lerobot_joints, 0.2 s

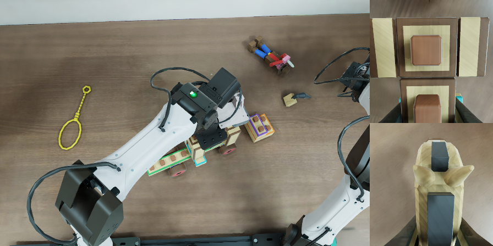R joints -28 118 79 -10 9 9, 463 -511 76, 51 -43 -74, -64 -77 1, 24. L joints -45 107 95 -64 6 24, 279 -46 152, 9 -23 -97, -93 -36 0, 31. Camera 29 31 896, 35 -1 -94, -3 -100 0
{"right_j1.pos": -27.5, "right_j2.pos": 117.9, "right_j3.pos": 79.4, "right_j4.pos": -10.0, "right_j5.pos": 8.6, "right_j6.pos": 9.3, "right_grip.pos": 25, "left_j1.pos": -45.2, "left_j2.pos": 107.1, "left_j3.pos": 94.6, "left_j4.pos": -64.4, "left_j5.pos": 6.1, "left_j6.pos": 24.2, "left_grip.pos": 33}

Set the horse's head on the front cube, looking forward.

{"right_j1.pos": -27.5, "right_j2.pos": 116.4, "right_j3.pos": 80.8, "right_j4.pos": -9.4, "right_j5.pos": 8.7, "right_j6.pos": 9.5, "right_grip.pos": 0, "left_j1.pos": -45.5, "left_j2.pos": 107.1, "left_j3.pos": 94.9, "left_j4.pos": -63.6, "left_j5.pos": 5.9, "left_j6.pos": 23.2, "left_grip.pos": 0}
